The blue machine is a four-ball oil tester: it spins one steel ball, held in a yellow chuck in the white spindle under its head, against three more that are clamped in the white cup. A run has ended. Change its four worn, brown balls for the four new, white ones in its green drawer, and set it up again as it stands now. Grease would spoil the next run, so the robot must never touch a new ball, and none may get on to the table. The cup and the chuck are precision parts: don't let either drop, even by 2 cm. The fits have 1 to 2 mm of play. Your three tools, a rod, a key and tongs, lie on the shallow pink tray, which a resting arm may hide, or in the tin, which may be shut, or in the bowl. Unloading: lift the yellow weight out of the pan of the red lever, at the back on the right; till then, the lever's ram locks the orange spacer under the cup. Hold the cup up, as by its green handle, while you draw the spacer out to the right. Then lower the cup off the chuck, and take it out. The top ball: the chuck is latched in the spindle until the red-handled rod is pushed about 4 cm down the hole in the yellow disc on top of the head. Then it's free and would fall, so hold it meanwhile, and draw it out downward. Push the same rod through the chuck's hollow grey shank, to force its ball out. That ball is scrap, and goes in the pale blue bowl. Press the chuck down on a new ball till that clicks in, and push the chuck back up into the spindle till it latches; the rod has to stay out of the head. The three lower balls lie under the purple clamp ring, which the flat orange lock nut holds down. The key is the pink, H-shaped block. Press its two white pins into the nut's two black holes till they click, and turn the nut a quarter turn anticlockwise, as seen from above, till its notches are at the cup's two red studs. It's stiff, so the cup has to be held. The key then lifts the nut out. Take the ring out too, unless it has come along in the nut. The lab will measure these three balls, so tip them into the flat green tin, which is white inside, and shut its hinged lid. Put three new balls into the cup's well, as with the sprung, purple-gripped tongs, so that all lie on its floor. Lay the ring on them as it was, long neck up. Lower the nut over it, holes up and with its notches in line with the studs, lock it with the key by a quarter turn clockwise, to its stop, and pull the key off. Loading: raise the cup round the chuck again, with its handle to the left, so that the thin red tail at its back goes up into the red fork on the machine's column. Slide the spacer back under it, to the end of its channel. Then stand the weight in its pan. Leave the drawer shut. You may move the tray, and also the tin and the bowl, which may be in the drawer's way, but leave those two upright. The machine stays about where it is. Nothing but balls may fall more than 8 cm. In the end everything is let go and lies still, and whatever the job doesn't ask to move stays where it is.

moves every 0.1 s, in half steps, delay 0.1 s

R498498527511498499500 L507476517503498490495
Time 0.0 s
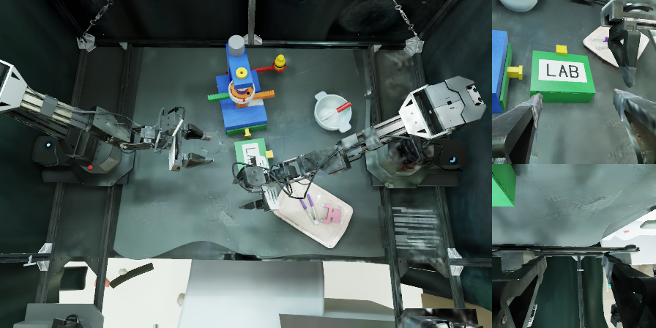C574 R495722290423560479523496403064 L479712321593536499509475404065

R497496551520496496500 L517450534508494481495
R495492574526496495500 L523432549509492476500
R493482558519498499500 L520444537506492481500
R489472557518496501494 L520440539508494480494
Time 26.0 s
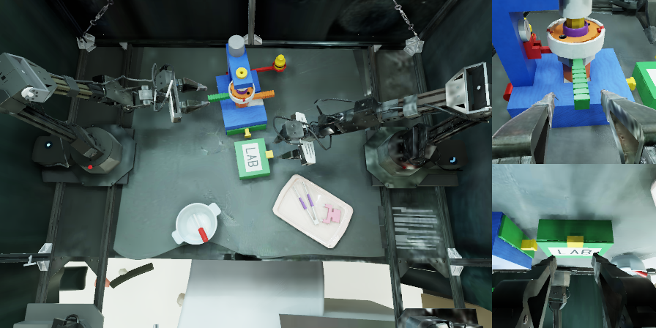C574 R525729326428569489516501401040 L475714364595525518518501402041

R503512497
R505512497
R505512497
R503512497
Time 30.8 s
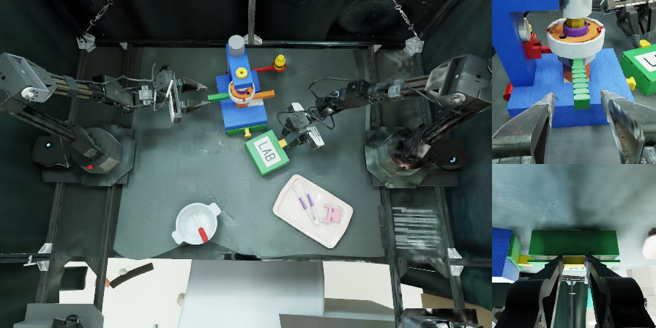C574 R532736334439570464551500414022 L475714364595525518518501402040

R529504534501462498500
R528506531501462498500
R526504531500460500500
R527506529498462499500
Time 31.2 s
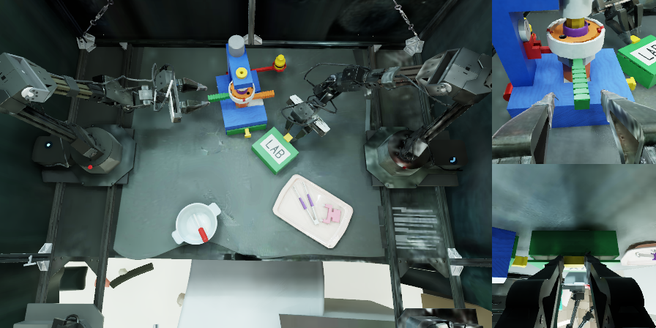C574 R536736338448571452568501427022 L475714364595525518518501402040

R525504528498462499500
R524504526498462499500
R522504523500462500500
R522504523500462500500
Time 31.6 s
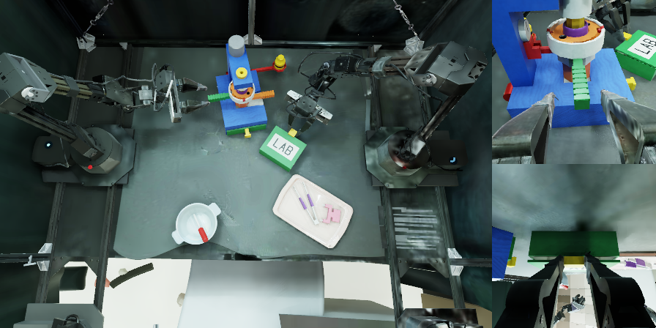C574 R540736342462571441584501446022 L475714364595525518518501402040

R523502521498462499500
R523502520498462499500
R521502519498462499500
R522502517498462499500
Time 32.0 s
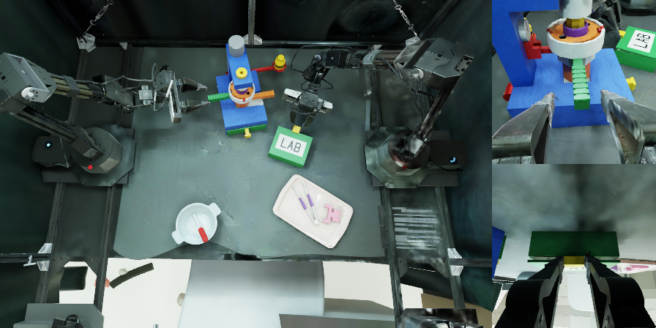C574 R544736345479572433596501471022 L475714364595525518518501402040

R525502516498464499500
R527502514500464500500
R527502508498474499500
R524502505498484501500
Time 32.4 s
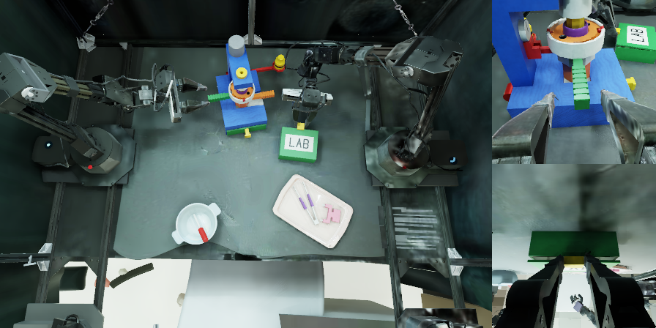C574 R548736348494572431600500491022 L475714364595525518518501402040

R522502504498492501500
R522504504498494499500
R524502505
R525502506498496499500
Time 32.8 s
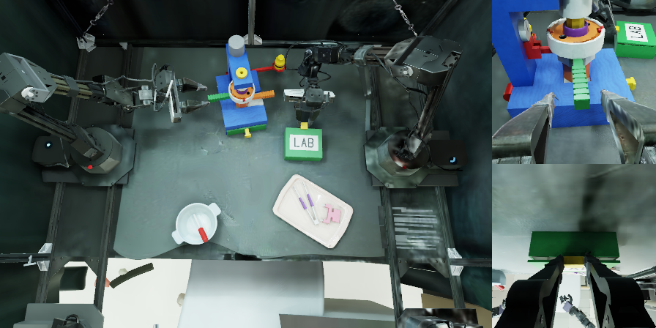C574 R550737348497572431600501496022 L475714364595525518518501402040

R520502502
R516500501
R513502498
R513502500
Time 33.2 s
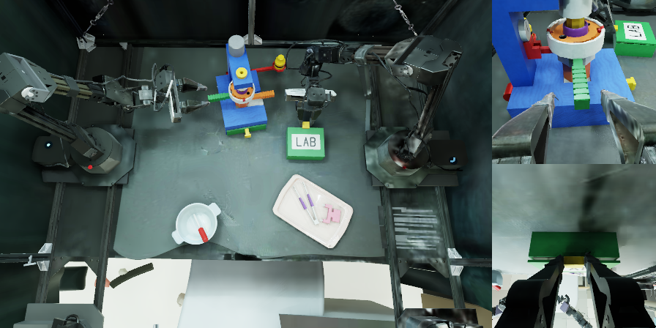C574 R551737348498572431600501498022 L475714364595525518518501402040

R513500500
R513502500
R509500498
R504500499
hold
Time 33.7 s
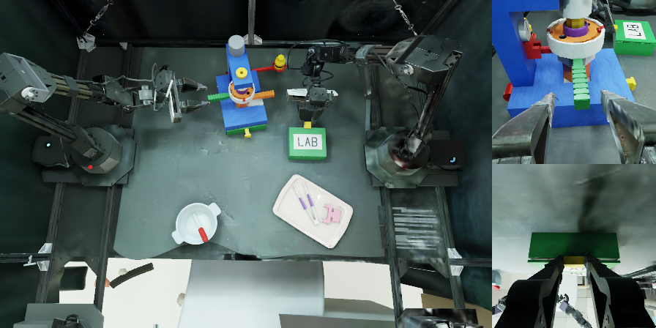C574 R552737349498572430600500498022 L475714364595525518518501402040

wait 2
R499486496515500500506
R498470493531502501500
R495462490542502500500
R491462483544500499500
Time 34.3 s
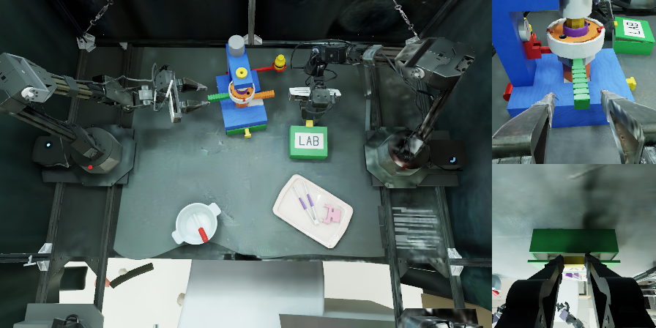C574 R553733349497581442600500496022 L475714364595525518518501402040

R491462481544498499500
R494464479544498499500
R494466479546498501500
R492466479546498501500
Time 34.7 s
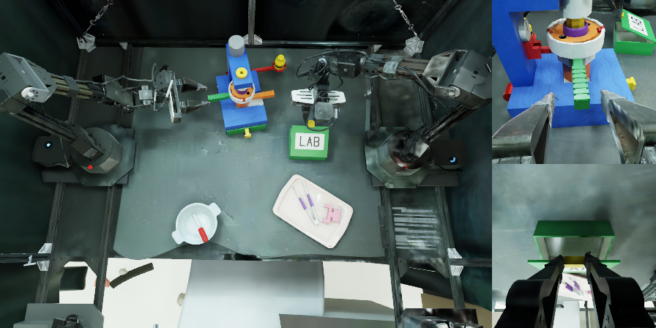C574 R553726346498594466600500495022 L475714364595525518518501402040

R492470477544498499500
R491470474544498499500
R492472472546496499500
R492474470546496501500
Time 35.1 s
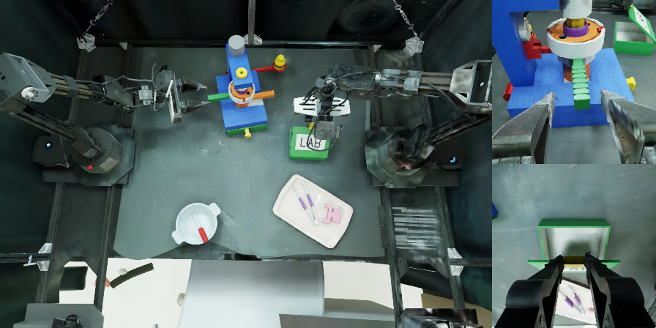C574 R553720342500600493600500494022 L475714364595525518518501402040

R491476468544496501500
R491478466544496499500
R492482464545494497500
R490484464547494497500
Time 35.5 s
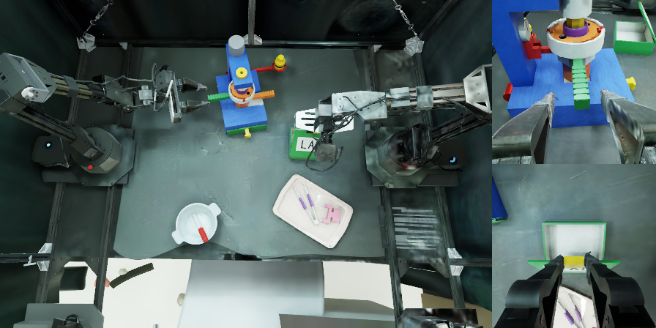C574 R553716337501598521600501494022 L475714364595525518518501402040

R491486462547496497500
R489488459546496499500
R487490459545494497500
R486492456545496497500
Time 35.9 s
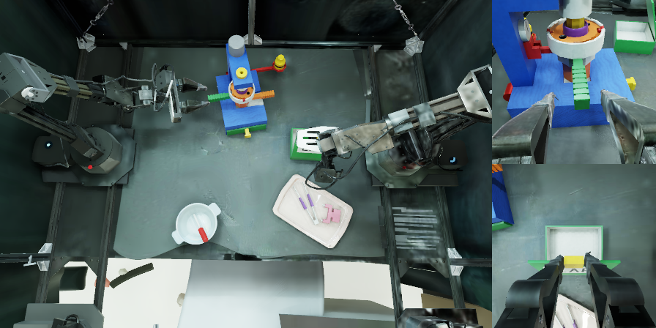C574 R554713332502590544600501494022 L475714364595525518518501402040

R487496454545496497500
R487498452546496499500
R487502452546496499500
R487504452546498499500
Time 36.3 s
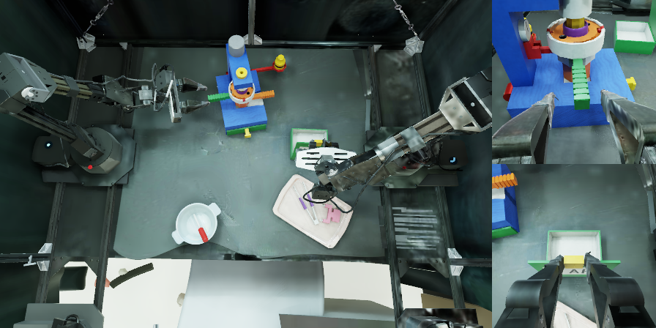C574 R553712325503572570600501495022 L475714364595525518518501402040

R488508450544498499500
R490512451544498499500
R489514455542498500500
R489516461535498500500
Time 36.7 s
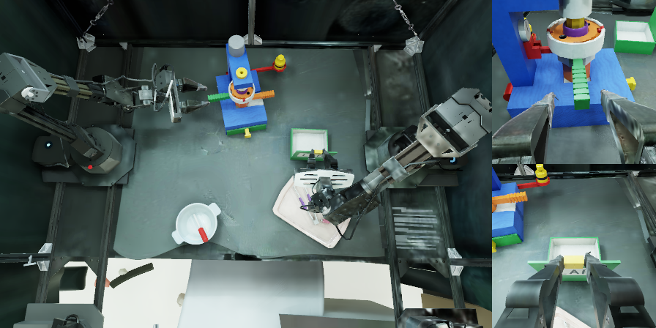C574 R553712320504552585600501495022 L475714364595525518518501402040

R489516467529498500500
R490514476516498501500
R492514479513498500500
R492514479515498500500
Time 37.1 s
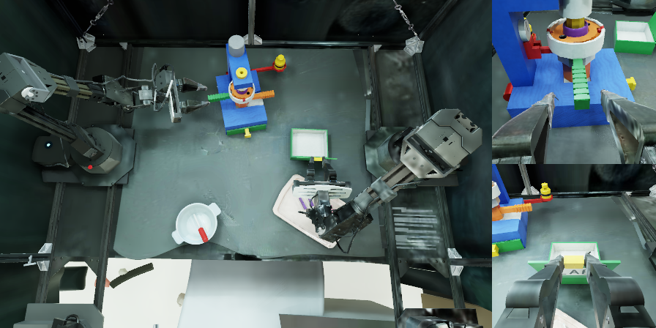C574 R553713315505537593600501495022 L475714364595525518518501402040

R492516477516498501500
R492516477516498501500
R492516477516498501500
R493514483510498501500
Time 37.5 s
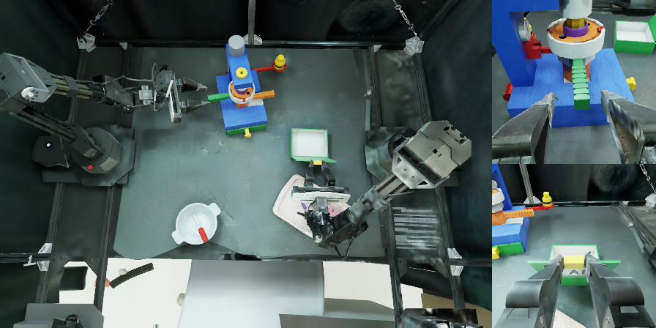C574 R552714313505526596600500495022 L475714364595525518518501402040

R493512488
R493510489
R492510491
R492510491
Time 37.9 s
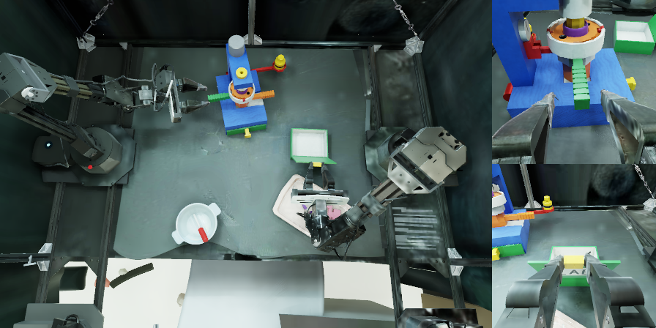C574 R552714312505524597600500495022 L475714364595525518518501402040

R492510491
R493510494
R493510494
R495508494498498501520
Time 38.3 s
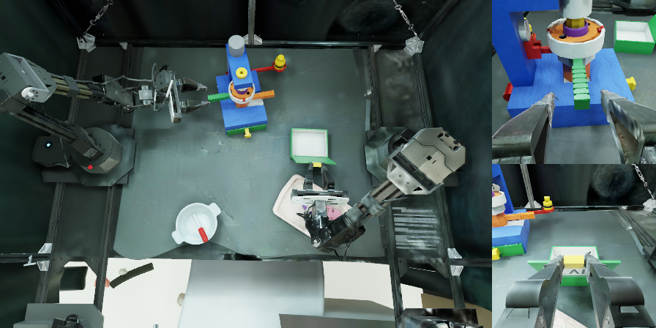C574 R552714312505524597600500495022 L475714364595525518518501402040

R495506496498498501520
R497502497499498502513
hold
hold
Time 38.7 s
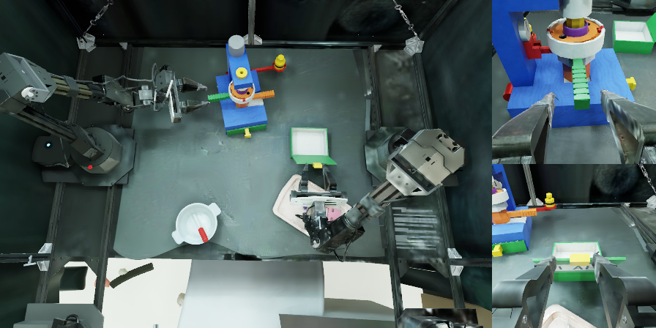C574 R551716311503525597600501496041 L475714364595525518518501402040

hold
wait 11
R498490472
R498484443
R500486437
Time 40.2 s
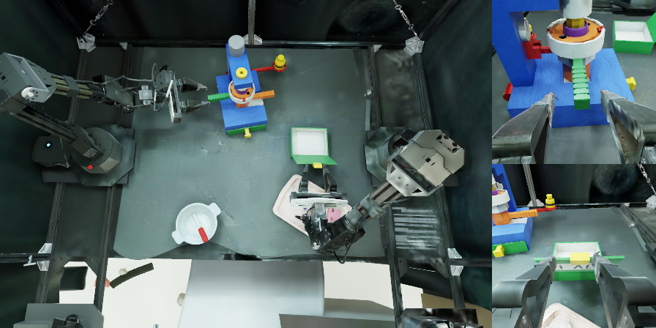C574 R551714308503525597600502496041 L475714364595525518518501402040

R505480464484504497500
R508470494471510500500
R509462517460514502500
R510460530453516505500
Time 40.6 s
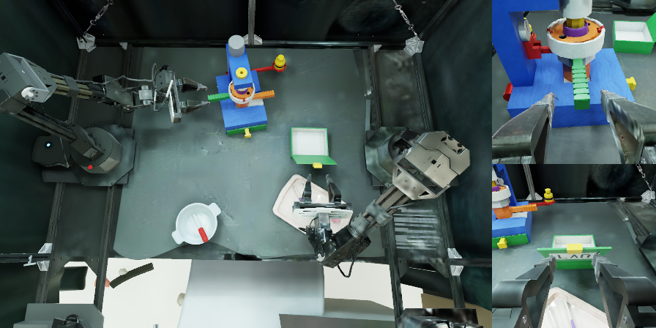C574 R553710303506537593600501493041 L475714364595525518518501402040

R511464541453518505500
R511470545455520503500
R509476547457520506500
R508480548457522506500
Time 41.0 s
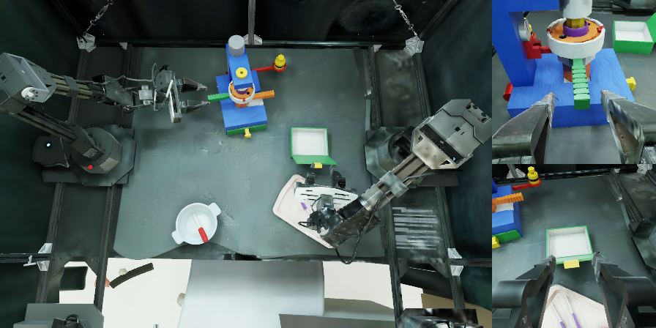C574 R554704309514561578598501482041 L475714364595525518518501402040

R505484547458522508500
R504486549460524509500
R498488549459524511500
R495490551461526513500
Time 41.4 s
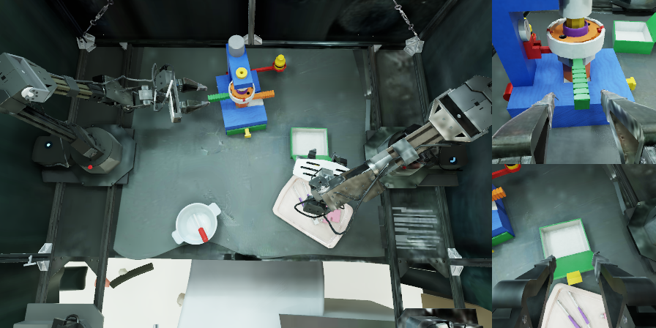C574 R554700317519579559595500469041 L475714364595525518518501402040

R490492553462528516500
R484494554464528516500
R478494558465530519500
R471494562466530521500
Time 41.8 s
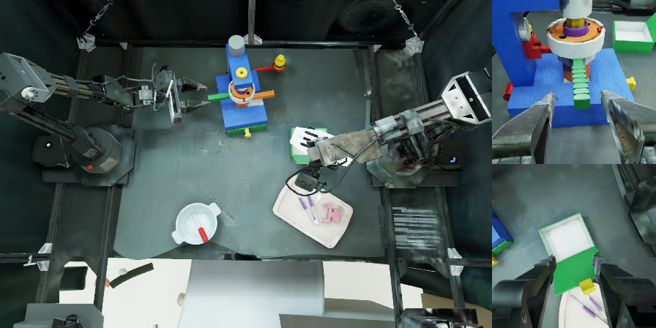C574 R553700327520590537588499453041 L475714364595525518518501402040

R463492566470532524500
R460492571472532523500
R468492551480522517500
R467498553483520516500
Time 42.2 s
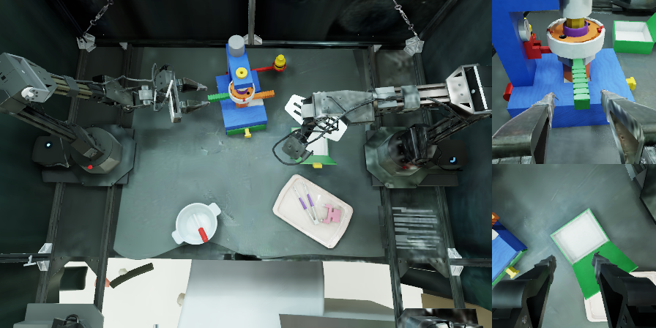C574 R548699337516596521580500440041 L475714364595525518518501402040

R464502558482522518500
R462504564484524518500
R464508571487524517500
R464510573487522515500
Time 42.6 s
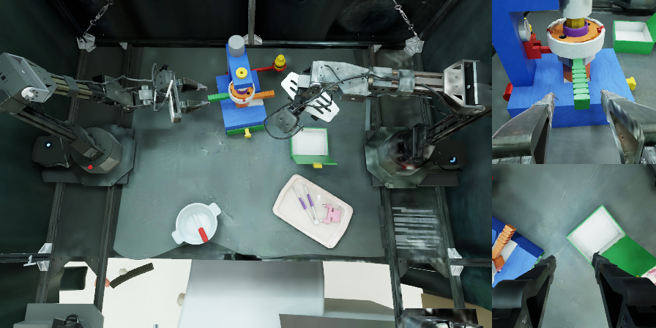C574 R543699348509599510570501429041 L475714364595525518518501402040

R462512578487524517500
R472506558490518514500
R474508559490516512500
R470512566492516514500
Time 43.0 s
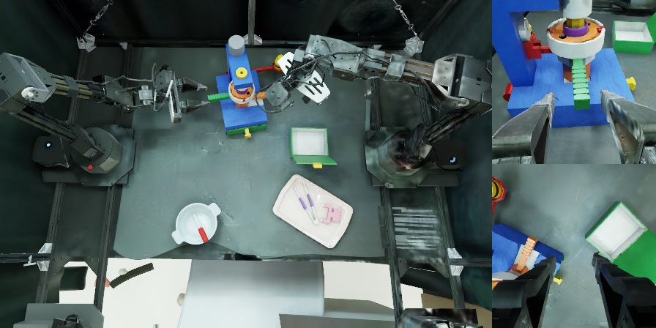C574 R539700358503600504562501422041 L475714364595525518518501402040

R469516583491520516500
R478512566492518512500
R480514565492516512500
R479516571494516513500
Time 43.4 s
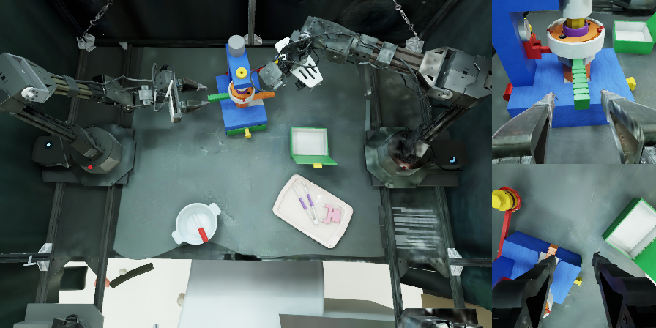C574 R536703369498600499554501416041 L475714364595525518518501402040

R477520583493520515500
R484514568495516511500
R486516567495514511500
R484520573496514513500
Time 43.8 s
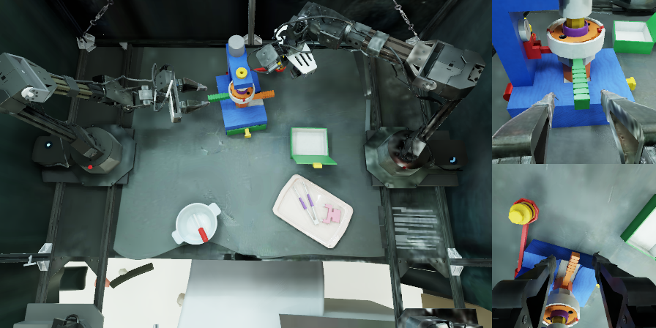C574 R534707381494600496546500411041 L475714364595525518518501402040

R485524579495516515500
R490518568497514511500
R491514558497512510500
R491514552497510510500
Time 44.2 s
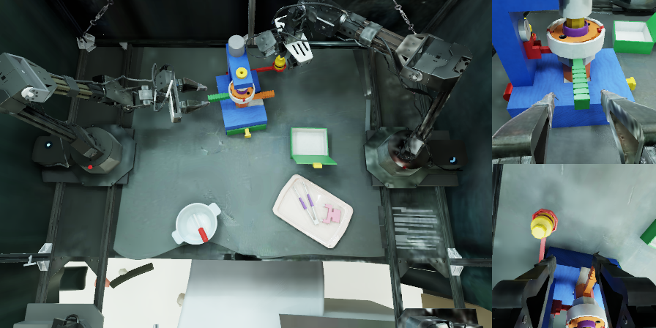C574 R533712391489599495540499408041 L475714364595525518518501402040

R492512548497510510500
R495510544499510510500
R495506536500508508500
R493504531500506508500
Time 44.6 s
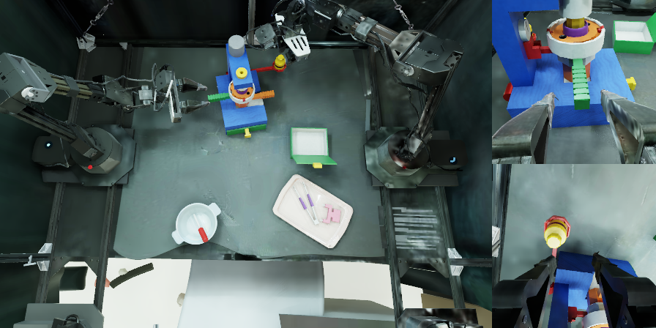C574 R533715397487599494536499407041 L475714364595525518518501402040

R492502527500506508500
R494500527500506508500
R496500528500506506500
R495500530500506506500
